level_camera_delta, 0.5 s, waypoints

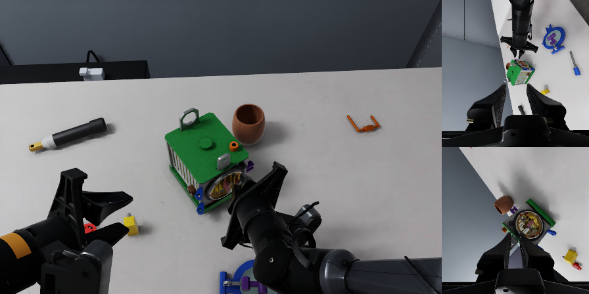R 40 588 342, -17 48 86, -52 70 -49, 17. L -132 451 217, 55 54 64, -20 83 -53, 40. Camera 719, 0 81 59, 100 0 0

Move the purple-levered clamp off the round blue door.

R466516427484430478499 L500500500500500500501
